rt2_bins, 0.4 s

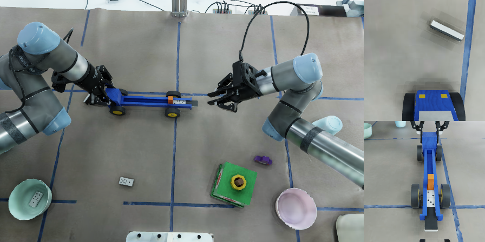R 546 -126 83, 1 74 -67, 100 -1 0, 26. L 549 213 72, -2 -34 -94, 100 -1 -2, 47. Camera 195 -22 807, 35 0 -94, 2 -100 1

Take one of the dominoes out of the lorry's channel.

0 128 141 120 127 128 128 150 128 128 128 128 128 128 237
